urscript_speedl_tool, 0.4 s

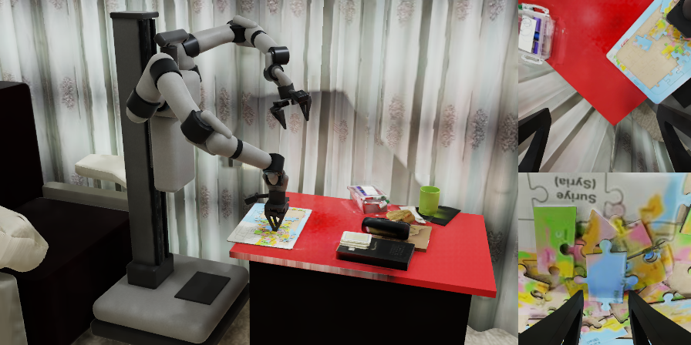R 59 808 1682, -1 100 0, 26 1 96, 36. L 129 489 1861, 29 95 -12, -87 21 -44, 89. Camera 830, 0 34 94, 100 0 0

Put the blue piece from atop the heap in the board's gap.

speedl(in_tool([0.000, -0.002, 0.015, 0.00, 0.00, 0.00]), a=5) # right
rq_move(153) # right
speedl(in_tool([0.000, 0.000, 0.000, 0.00, 0.00, 0.00]), a=5) # left
rq_move(2) # left
